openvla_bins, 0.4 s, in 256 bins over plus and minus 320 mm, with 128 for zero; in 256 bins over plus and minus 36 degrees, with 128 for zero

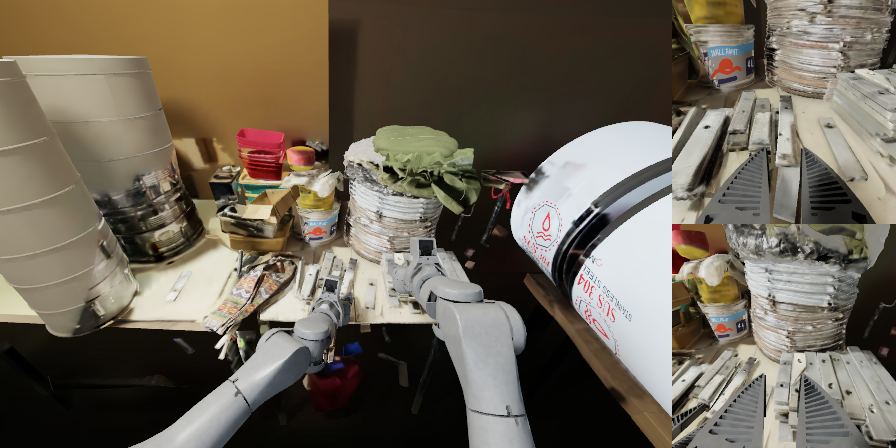R 178 113 750, -2 -5 100, 100 0 2, 42. L 17 219 853, 20 -3 98, 97 14 -20, 43. Base. Camera 670, 1 -84 -54

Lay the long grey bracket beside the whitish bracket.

128 128 128 128 128 128 94 129 128 128 128 130 128 0 128 128 128
